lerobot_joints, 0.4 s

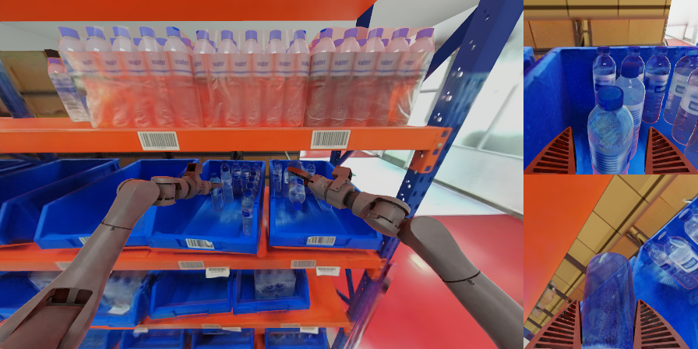R joints -52 -42 4 -128 106 -25 -21, 641 -116 294, 84 53 -6, 30 -56 -77, 67. L joints 30 36 0 -115 -56 64 19, 748 282 192, 90 -12 -43, -13 -99 0, 89. Base. Camera 52 24 565, 91 0 -41, 0 -100 0
{"right_j1.pos": -51.8, "right_j2.pos": -41.7, "right_j3.pos": 4.0, "right_j4.pos": -128.4, "right_j5.pos": 106.2, "right_j6.pos": -24.5, "right_j7.pos": -21.5, "right_grip.pos": 56, "left_j1.pos": 29.6, "left_j2.pos": 36.1, "left_j3.pos": -0.3, "left_j4.pos": -114.5, "left_j5.pos": -55.5, "left_j6.pos": 63.7, "left_j7.pos": 18.7, "left_grip.pos": 74, "forward.pos": 0.0, "left.pos": 0.0, "turn_left.pos": 0.0}

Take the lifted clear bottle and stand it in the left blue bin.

{"right_j1.pos": -61.9, "right_j2.pos": -43.0, "right_j3.pos": 11.3, "right_j4.pos": -138.2, "right_j5.pos": 127.4, "right_j6.pos": -15.5, "right_j7.pos": -30.6, "right_grip.pos": 22, "left_j1.pos": 29.6, "left_j2.pos": 36.1, "left_j3.pos": -0.3, "left_j4.pos": -114.5, "left_j5.pos": -55.5, "left_j6.pos": 63.7, "left_j7.pos": 18.7, "left_grip.pos": 75, "forward.pos": -0.1, "left.pos": 0.0, "turn_left.pos": 0.0}
